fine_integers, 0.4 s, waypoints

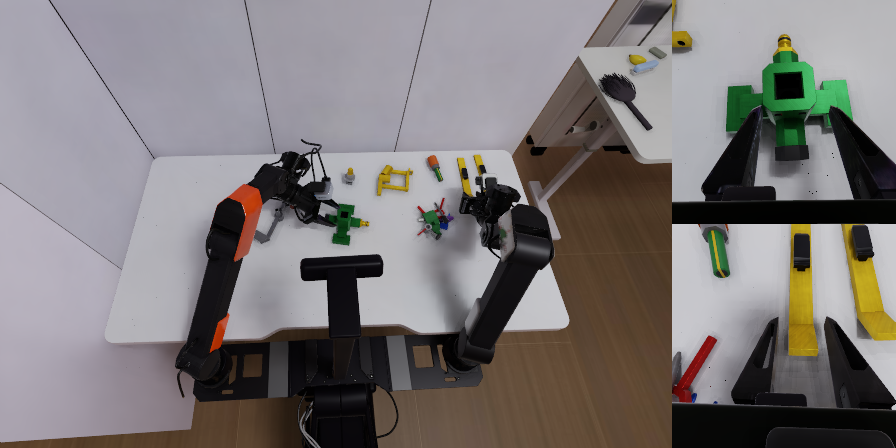R 442 -429 27, 86 -5 -51, -6 -100 -1, 36. L 365 -9 55, -18 -79 -59, -97 23 -1, 55. Camera -144 24 921, 49 -3 -87, -5 -100 1
44181,-42882,2664,27058,-837,15475,3649,36544,-864,5516,14238,-18129,7363,5453

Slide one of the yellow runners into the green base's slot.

46878,-43181,1123,26962,-819,15556,3604,36763,-3286,3250,14704,-17843,7542,5450
